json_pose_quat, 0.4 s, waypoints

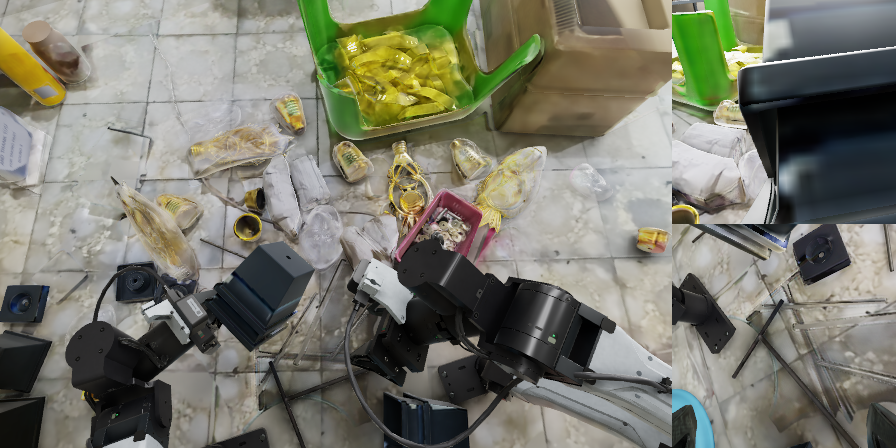R 139 -44 226, 6 67 -74, 65 -59 -48, 83. L 260 124 201, 40 -90 -13, -91 -41 -1, 6. Camera 148 1 765, 28 -9 -96, -30 -95 0
{"right": {"position": [0.139, -0.044, 0.226], "rotation": [0.325, -0.880, -0.314, -0.148], "gripper": 0.083}, "left": {"position": [0.260, 0.124, 0.201], "rotation": [0.356, 0.631, -0.412, 0.553], "gripper": 0.006}}

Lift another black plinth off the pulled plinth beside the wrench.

{"right": {"position": [0.217, -0.017, 0.291], "rotation": [0.415, -0.849, -0.276, -0.177], "gripper": 0.091}, "left": {"position": [0.297, 0.141, 0.222], "rotation": [0.305, 0.629, -0.359, 0.619], "gripper": 0.000}}
